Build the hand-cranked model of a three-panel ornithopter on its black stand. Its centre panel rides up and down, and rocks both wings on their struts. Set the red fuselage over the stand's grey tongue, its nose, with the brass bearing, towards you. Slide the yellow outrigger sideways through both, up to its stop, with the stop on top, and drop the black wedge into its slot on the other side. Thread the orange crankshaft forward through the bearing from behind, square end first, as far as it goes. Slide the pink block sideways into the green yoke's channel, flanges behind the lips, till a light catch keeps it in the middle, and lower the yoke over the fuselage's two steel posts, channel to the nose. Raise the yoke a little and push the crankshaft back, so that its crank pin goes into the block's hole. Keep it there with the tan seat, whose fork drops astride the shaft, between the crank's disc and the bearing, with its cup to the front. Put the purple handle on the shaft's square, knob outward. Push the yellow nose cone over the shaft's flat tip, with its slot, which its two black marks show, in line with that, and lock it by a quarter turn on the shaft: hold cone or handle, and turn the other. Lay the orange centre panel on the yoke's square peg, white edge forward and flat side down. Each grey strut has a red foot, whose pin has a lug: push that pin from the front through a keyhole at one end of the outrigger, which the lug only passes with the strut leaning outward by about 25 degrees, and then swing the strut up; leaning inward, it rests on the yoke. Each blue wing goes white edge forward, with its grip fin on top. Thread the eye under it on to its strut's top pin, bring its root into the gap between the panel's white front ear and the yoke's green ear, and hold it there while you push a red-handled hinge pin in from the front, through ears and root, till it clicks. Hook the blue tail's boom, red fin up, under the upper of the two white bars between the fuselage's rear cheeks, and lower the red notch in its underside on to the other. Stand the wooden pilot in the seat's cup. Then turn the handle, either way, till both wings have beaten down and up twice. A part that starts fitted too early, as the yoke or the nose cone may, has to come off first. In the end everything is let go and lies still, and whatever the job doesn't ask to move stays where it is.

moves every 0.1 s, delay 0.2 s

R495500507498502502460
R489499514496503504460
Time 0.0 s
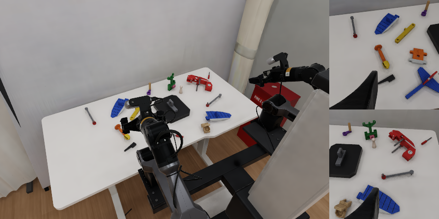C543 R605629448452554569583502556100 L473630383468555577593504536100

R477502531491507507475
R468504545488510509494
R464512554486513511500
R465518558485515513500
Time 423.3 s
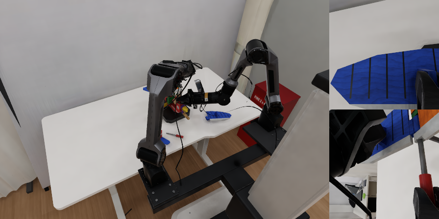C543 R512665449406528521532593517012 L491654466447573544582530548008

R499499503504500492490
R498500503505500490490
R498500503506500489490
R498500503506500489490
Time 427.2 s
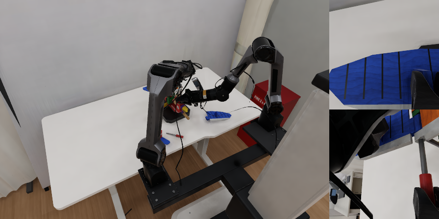C543 R512665449411540521544586525012 L492654467449573545583528548017

R500496508500503502490 L496500497
R500496508500503502490 L497499498
R499496508500503502490 L497499498
R500496508500503502490 L497499498
R500496507500503502490 L497499498
R500496507500503502490 L497500498
R500496508500503502490 L497500499
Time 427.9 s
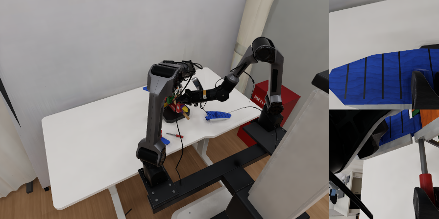C543 R512665449411540521544586525012 L492654467448573545582529548017

R500496507500503502490 L497500499
R500496507500503502490 L498500499
R500496507500502502490
R500496507
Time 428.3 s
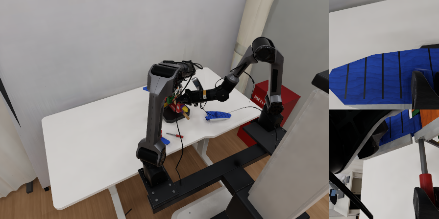C543 R512665449411540522544586525012 L492654467448573545582529548017

R500496507500502502490
R500496507500503502490
R500496507500502502490
R500496507 L500495499
R500496507500502502490 L501490498
R500496507500502502490 L503478494501501499500
R500496507 L505466490502503497500
R500497506 L508455480508508493500
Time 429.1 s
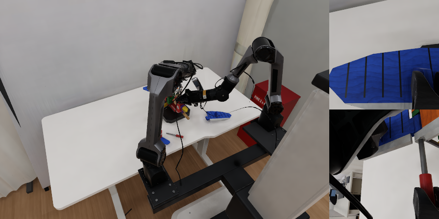C543 R512665449411540522544586524012 L492653466448573545582530548017

R500497506 L509450470512511490500
R500497506 L511455459515515486500
R500497506 L513461454517517484500
R500497505 L514470450517518482500
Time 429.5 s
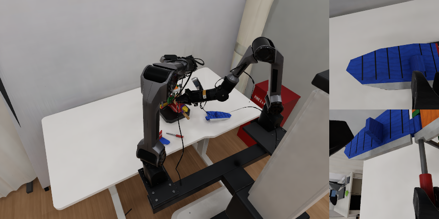C543 R512665449411540522544586524012 L497639457461572557590517540017

R500497505 L513476448517519482500
R500497506 L517482455517519482500
R500497505 L522486463516519482500
R500497506 L522490478513515486500
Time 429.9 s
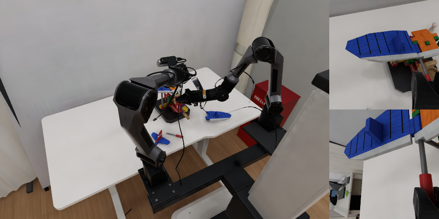C543 R512665449411540522544586524012 L502631440489565575598492520017

R500497505 L519492488509512490500
R500497505 L510493495506507494500
R500497505 L503494498504503497500
R500497505 L499495499
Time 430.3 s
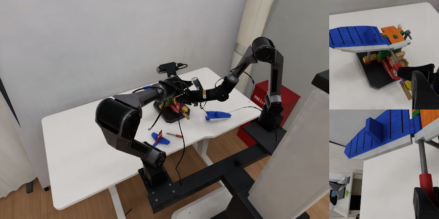C543 R512665449411540522544586524012 L509630434510557581597478504017

R500497505 L497496500
R500497505 L497496500
R500497505 L496496500
R500497505 L497497500
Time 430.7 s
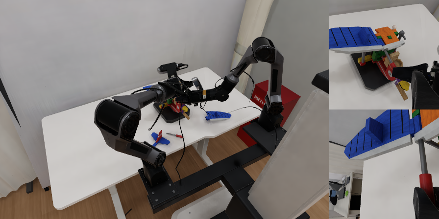C543 R512665449411540522544586524012 L510629434511556582597477503017

R500497505 L497498500
R500497505 L498499500
R500497505
R500497505
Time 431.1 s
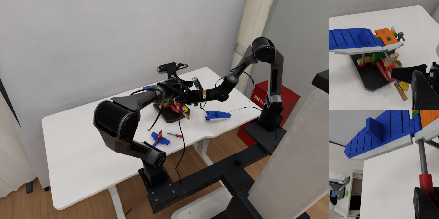C543 R512665449411540522544586524012 L509628434511555583597477503017

R500497505
R500497505
R501498502499501501490
R502499498
R502500497499500500490
R503500496
R503497498503502496490
R503494501506503492490
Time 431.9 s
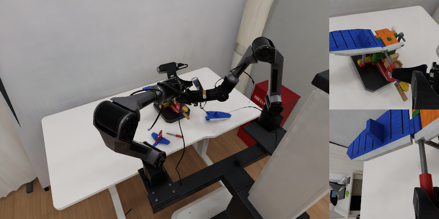C543 R512665449411539522544586524012 L509628434511555583597477503017

R503494501507502490490
R502495501506501491490
R501498501503500497490
R501499501500499501490
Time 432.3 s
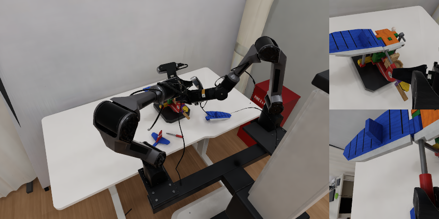C543 R512665450416547527553580528012 L509628434511555583597477503017

R500500502495498508490
R499502502493498512490
R500502502491498516490
R501501502490499517490
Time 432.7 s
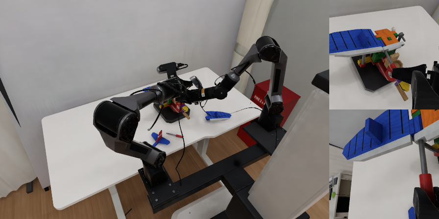C543 R512665450412542523547584525012 L509628434511555583597477503017

R502500503491500515490
R503499503493502512490
R503498504496503506490
R504497504499504500490
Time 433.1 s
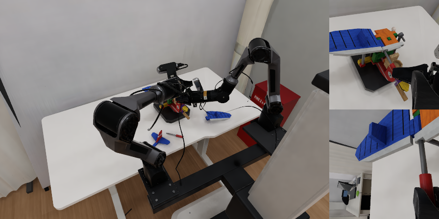C543 R511665450407531520534592520012 L509628434511555583597477503017

R503497504503503494490
R503498504506503488490
R502500504509502484490
R501501504510501482490
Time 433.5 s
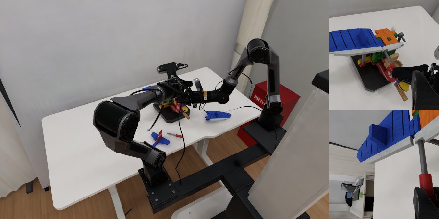C543 R511665450409534522538590520012 L509628434511555583597477503017

R500502504508500485490
R499504504506499487490
R499502504500500498490
R500500504496500507490
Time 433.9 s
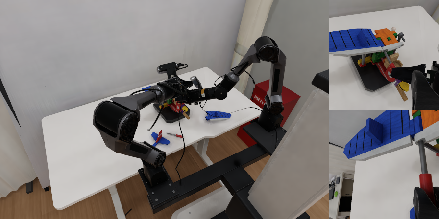C543 R512665450415547525553579530012 L509628434511555583597477503017

R501499504494501511490
R502499504494501512490
R501499503496501508490
R501499503497501505490
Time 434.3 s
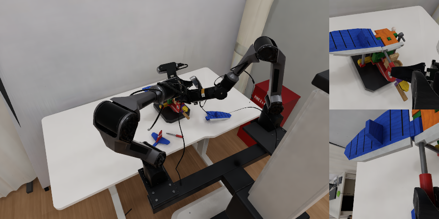C543 R511665450412542523547584526012 L509628434511555583597477503017

R502500503499501502490
R502500504
R502500503
R502500503
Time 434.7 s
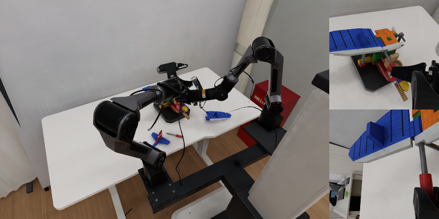C543 R511665450411540523545586525012 L509628434511555583597477503017

R501500503
R501500504
R502500503
R502500503
R502500504
R502500503
R502500503
R502499505496502508490
R502498506493503514490
R502497507493502514490
R502498508493502512490
R501499508496502505490
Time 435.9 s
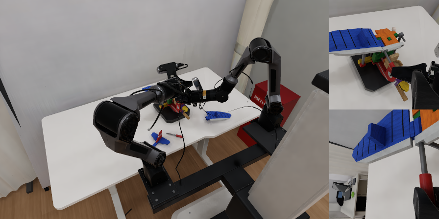C543 R511665450408532521537591521012 L509628434511555583597477503017

R499501508499501499490
R498503508503501491490
R497504508506500485490
R497505509509501482490
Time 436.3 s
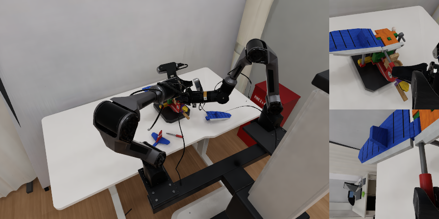C543 R511665450407531520534592520012 L509628434511555583597477503017

R497505511510502481490
R498502511506503489490
R499499511502504498490
R499498512498504506490
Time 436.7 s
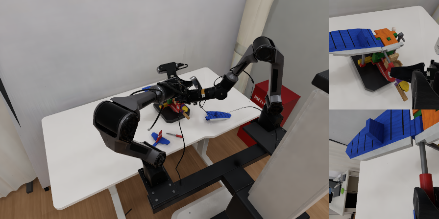C543 R511666450413545522550582529012 L509628434511555583597477503017

R499498512495504510490
R499498512495504509490
R499497511496503506490
R499497511497504504490
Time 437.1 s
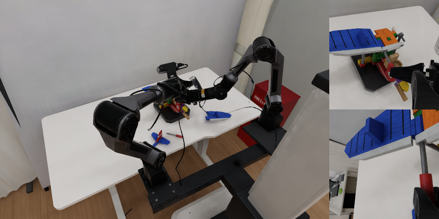C543 R511666450411541521546585528012 L509628434511555583597477503017

R499498511498504503490
R499498511498504503490
R499498511498504503490
R499498511498504503490
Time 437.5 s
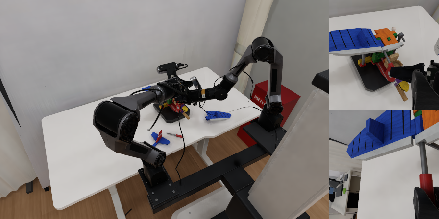C543 R511666450411540520545585527012 L509628434511555583597477503017

R499498511498504503490
R499498511498504503490
R499498511498504503490
R499498511498504503490
R499498512498504502490
R499498511498504502490
R502498505498504502490
R504499499498503501490
R504499499498503501490
R505499499498502501490
R505496501498503503490
R506493502498505504490
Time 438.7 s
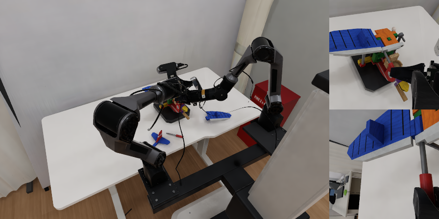C543 R511665450411540522545586526012 L509628434511555583597477503017

R505495502495503509490
R503499502491501514490
R501500501491499515490
R500502501492498512490
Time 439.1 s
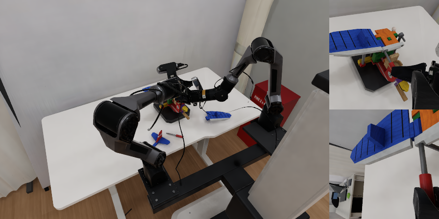C543 R511665450409535523540589522012 L509628434511555583597477503017

R500502501496499504490
R500503501499500498490
R500502502504501490490
R501501503508502484490
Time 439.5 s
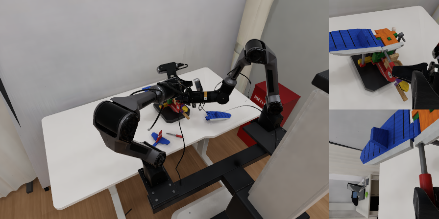C543 R511664450406527520531594517012 L509628434511555583597477503017

R502499503511503481490
R503497504512504481490
R503498504510503484490
R503497504508502488490
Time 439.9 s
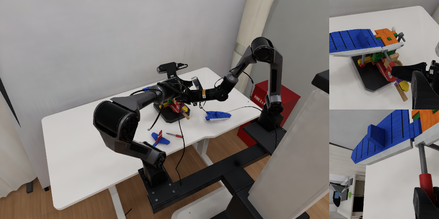C543 R511665451413542525548584526012 L509628434511555583597477503017

R503499505503501496490
R502501504499500501490
R500502504494499509490
R499504504491498515490
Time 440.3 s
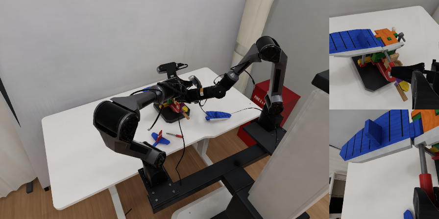C543 R511665451417549527555578530012 L509628434511555583597477503017

R499503504490499516490
R500502504491499514490
R500502504493500511490
R499503504493500510490
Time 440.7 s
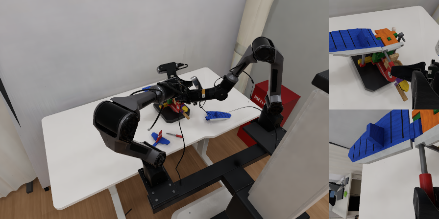C543 R511665451410537521542588524012 L509628434511555583597477503017

R500501504496502506490
R500499504499503501490
R500500505503503494490
R500500505505503489490
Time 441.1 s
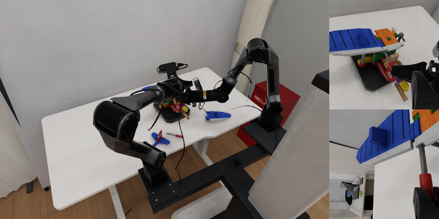C543 R511665451407531520535592520012 L509628434511555583597477503017

R501501505505502491490
R501501505504501494490
R501500506502501498490
R501500505
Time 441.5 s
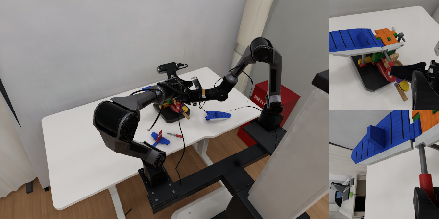C543 R511665451410538522542588523012 L509628434511555583597477503017

R501500505
R501500505
R501500505
R501500506
R501500506
R501500505
R501500505
R500500505
R501500505
R501501502500501498490
R502502499
R503502498500500498490
R503502497
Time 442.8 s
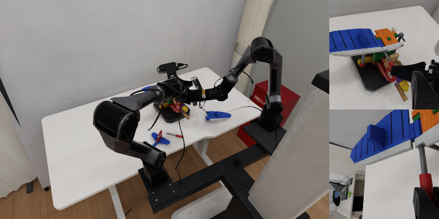C543 R511665451410538522543587524012 L509628434511555583597477503017

R503498499500501500490
R503494500500503501490
R503496500502502497490
R502498500504501493490
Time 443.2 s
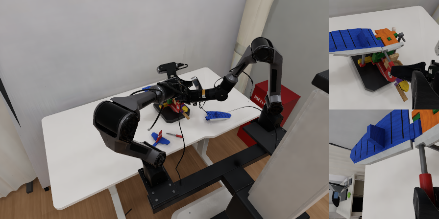C543 R511665451411538523543587523012 L509628434511555583597477503017

R501499500506500491490
R501500500506499489490
R501503500506498489490
R500505501505498489490
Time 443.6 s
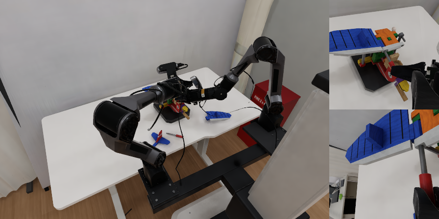C543 R511665451414545526551582527012 L509628434511555583597477503017

R500505502502498495490
R501504502499499501490
R501503502496500506490
R502502503495500509490
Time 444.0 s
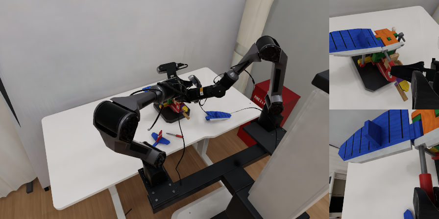C543 R511665451417549526555578530012 L509628434511555583597477503017

R503502502495500511490
R504501502494501511490
R504500503494501512490
R505500504494502512490
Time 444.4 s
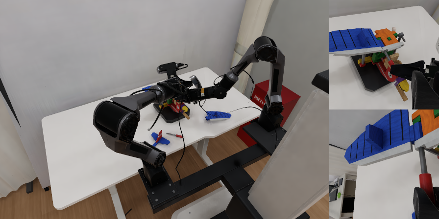C543 R511665452412541524547585525012 L509628434511555583597477503017

R506499504494502512490
R506499504494502511490
R506499504494502510490
R505500504495502510490
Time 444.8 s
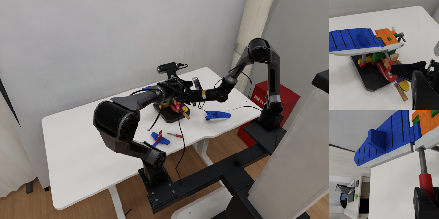C543 R511664452408531522536591519012 L509628434511555583597477503017

R503501502498500503490
R501502500500499497490
R500503500503499492490
R500504500505499489490
